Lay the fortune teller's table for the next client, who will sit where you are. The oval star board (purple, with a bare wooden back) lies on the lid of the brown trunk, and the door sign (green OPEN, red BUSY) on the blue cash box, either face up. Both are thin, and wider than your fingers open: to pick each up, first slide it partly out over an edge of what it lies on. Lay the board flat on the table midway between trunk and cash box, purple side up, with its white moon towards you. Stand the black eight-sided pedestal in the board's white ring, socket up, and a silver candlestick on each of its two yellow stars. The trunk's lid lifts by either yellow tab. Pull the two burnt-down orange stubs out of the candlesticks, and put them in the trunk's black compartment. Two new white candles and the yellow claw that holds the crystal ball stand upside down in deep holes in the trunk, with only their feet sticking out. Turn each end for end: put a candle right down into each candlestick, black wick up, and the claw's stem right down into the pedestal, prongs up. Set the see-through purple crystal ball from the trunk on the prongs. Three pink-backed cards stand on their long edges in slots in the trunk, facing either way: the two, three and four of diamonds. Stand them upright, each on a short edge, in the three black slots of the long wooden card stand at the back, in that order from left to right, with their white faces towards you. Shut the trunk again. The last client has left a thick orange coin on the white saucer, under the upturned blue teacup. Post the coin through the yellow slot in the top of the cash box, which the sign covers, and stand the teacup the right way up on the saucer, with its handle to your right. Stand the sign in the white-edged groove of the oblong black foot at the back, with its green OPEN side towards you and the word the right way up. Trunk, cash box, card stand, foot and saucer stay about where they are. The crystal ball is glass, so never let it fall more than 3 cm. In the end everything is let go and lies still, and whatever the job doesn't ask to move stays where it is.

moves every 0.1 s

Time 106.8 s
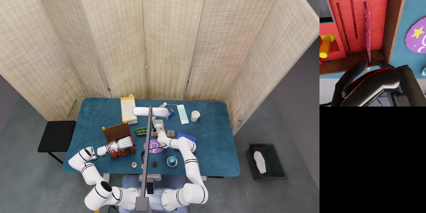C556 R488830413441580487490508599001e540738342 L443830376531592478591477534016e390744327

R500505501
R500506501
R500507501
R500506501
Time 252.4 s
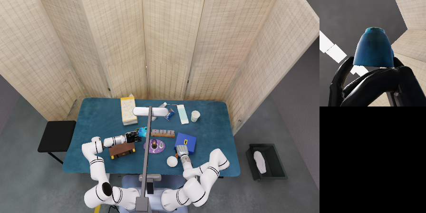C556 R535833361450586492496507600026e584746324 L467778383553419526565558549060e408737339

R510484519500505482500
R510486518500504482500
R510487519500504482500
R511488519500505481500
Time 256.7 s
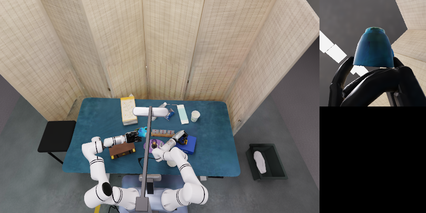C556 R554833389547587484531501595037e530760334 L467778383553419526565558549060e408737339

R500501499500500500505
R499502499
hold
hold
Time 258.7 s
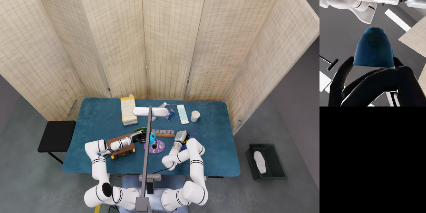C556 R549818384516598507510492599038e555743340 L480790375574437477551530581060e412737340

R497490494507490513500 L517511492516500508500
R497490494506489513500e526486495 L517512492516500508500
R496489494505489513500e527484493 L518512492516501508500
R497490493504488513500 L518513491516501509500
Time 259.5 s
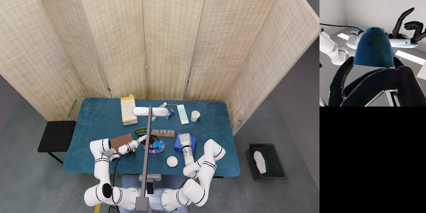C556 R543811377470595513484482597039e578730332 L494802369586479452549502587060e419737342

R494489490499487513500 L521514490514502511500
R493489489498487513500 L522515488514503512500
R493488489496487512500 L524516487513504512500
R493488490495487511500 L524517487512504512500
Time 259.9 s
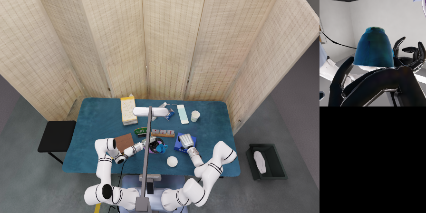C556 R539807372449586500471483594039e586719324 L502809365585507447553493584060e427735343

R493488490493488511500 L525518486511505513500
R493489489492489510500 L526518484510505514500
R493489489492489509500 L527519484509505515500
R492489490492490508500 L528520483508505516500
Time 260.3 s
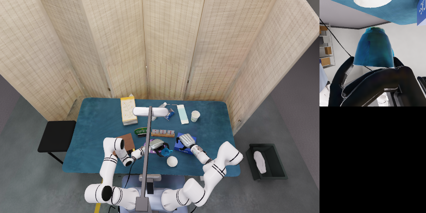C556 R535803368436575481460489591039e587708319 L512817360577533445560493579060e438733342

R496494495496494503500 L518512489504503509500
R498496497498496501500 L518512488502503508500e519497496
R498496497498497502500 L518516490504503512500
R499496499499497502500 L521513487503504510500
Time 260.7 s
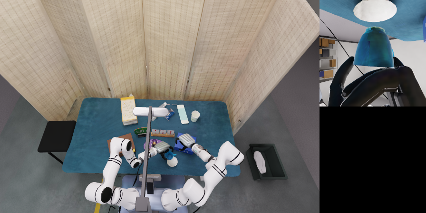C556 R534801366434571474456492589039e587705318 L519823356568548444565497576060e448731340

R499498500 L515512490501503507500
L510513494501502506500
L508511495501502505500
L507509496500501504500
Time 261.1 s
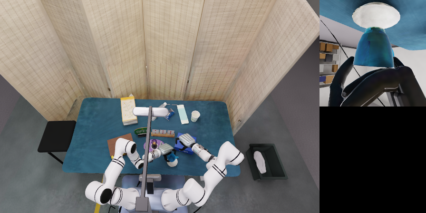C556 R534801366434570473455492589039e587705318 L523827354562554443567502575060e455731338

L506507497500501503500
L505505497
L503505498501501501500
L502507499
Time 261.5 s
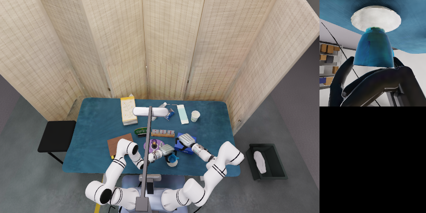C556 R534801366434571473455492589039e587705318 L525830353560555443567503574060e457732337

L502507499
L501506499500500501500
L500503499
hold
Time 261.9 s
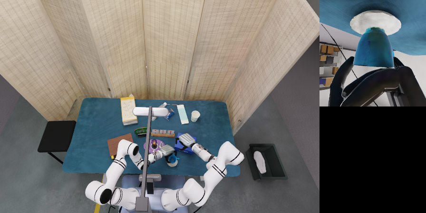C556 R534801366434571473455492589039e587705318 L525831353560556443567503574060e457733336

hold
hold
L501502500
L501504500499500501500
L501505500
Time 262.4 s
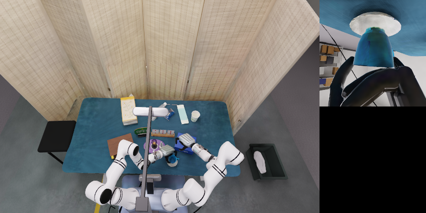C556 R534801366434571473455492589039e587705318 L525832353559556443567504574060e458734336

L502504500498500501500
L502504500
L501504500
L500505499
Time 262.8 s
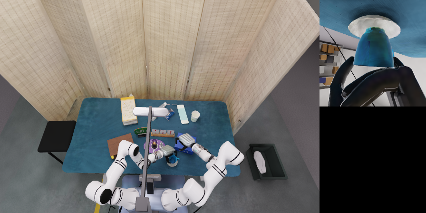C556 R534801366434571473455492589039e587705318 L526834353559556442567506574060e458735336

L499507499
L499508500
L500508501
L499505501
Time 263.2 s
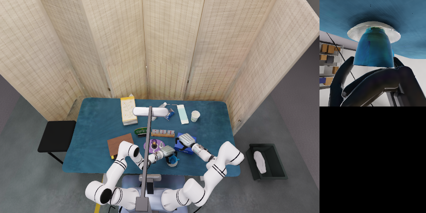C556 R534801366434571473455492589039e587705318 L526836353559556442567506574060e458737336

L499502500
hold
hold
hold
L499501500500500500536
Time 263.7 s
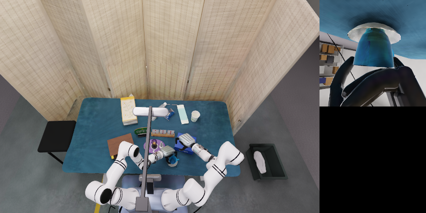C556 R534801366434571473455492589039e587705318 L526837353559556442567506574063e458737336

L500501500500500500536
L500501500500500500520
L500500500500500500505
hold
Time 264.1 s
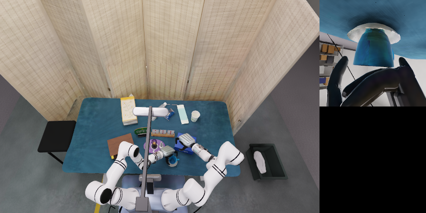C556 R534801366434571473455492589039e587705318 L526837353559556442567506574084e458737336

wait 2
L496497503
L493494506
L487486511
L482480514
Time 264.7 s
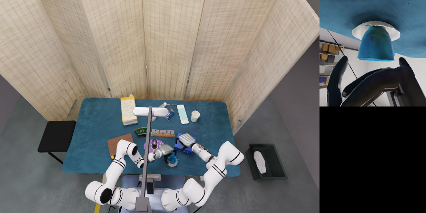C556 R534801366434571473455492589039e587705318 L522833355559555441568506573084e455733337

L474476513498500502500
L467475510497501503500
L464480507497501504500
L463486506497501504500
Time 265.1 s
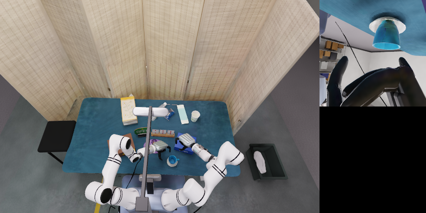C556 R534801366434571473455492589039e587705318 L510825358556555438568512572084e447722341

L464488504497501504500
L477493504499500503500
L477492503499499503500
L471490501499499503500e475484501
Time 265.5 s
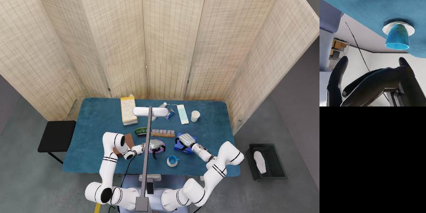C556 R534801366434571473455492589039e587705318 L499821359553556436568517572084e440716341

L463488505500499503500e469482501
L477492503
L477492503500499502500
L471490502500498502500
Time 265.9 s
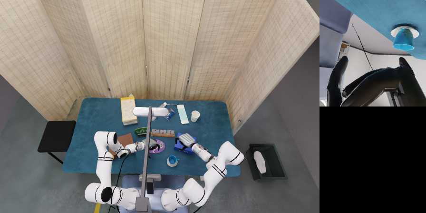C556 R534801366434571473455492589039e587705318 L488818359553557437566519572084e431710341

L463489505502497502500
L476492503
L477492502502498501500
L471489502503497501500
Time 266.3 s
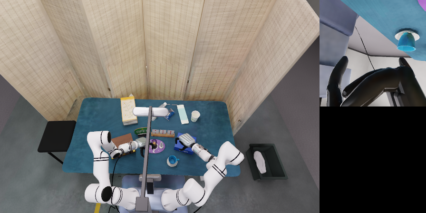C556 R534801366434571473455492589039e587705318 L477814360553559440564518575084e424706340

L463488504503495501500
L477492503502497501500
L477492503504497500500
L471490502506495500500
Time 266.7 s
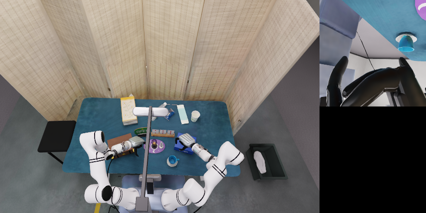C556 R534801366434571473455492589039e587705318 L465810361556563446560515579084e417703337

L463489503506493500500
L478492502503496499500
L477492503504495499500
L471489503507494499500
